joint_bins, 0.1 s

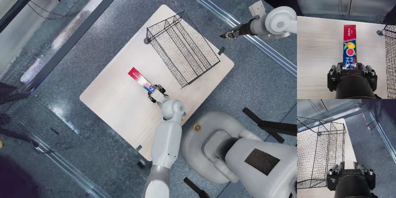R joints 92 22 -133 101 150 -39 32, 502 -403 215, 37 8 -93, -24 -96 -18, 32. L joints 149 65 -96 -89 -143 6 -52, 603 35 76, 49 -9 -87, -1 -99 11, 50. Camera 547 120 1168, 3 -3 -100, -75 -66 0

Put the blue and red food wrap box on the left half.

128 128 128 128 128 128 128 83 128 128 128 128 128 128 128 22
